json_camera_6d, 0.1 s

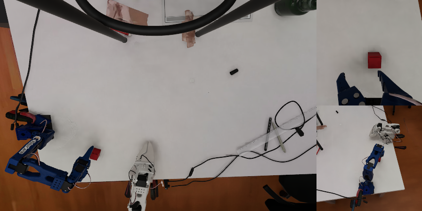R -260 198 757, 7 -23 97, -32 92 24, 57. Camera 751, 0 27 -96
{"arm": {"position": [-0.260, 0.198, 0.757], "rotation": [0.945, 0.328, 0.012, -0.321, 0.917, 0.237], "gripper": 0.057}}

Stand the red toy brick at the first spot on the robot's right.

{"arm": {"position": [-0.260, 0.206, 0.762], "rotation": [0.941, 0.335, 0.039, -0.334, 0.912, 0.239], "gripper": 0.056}}
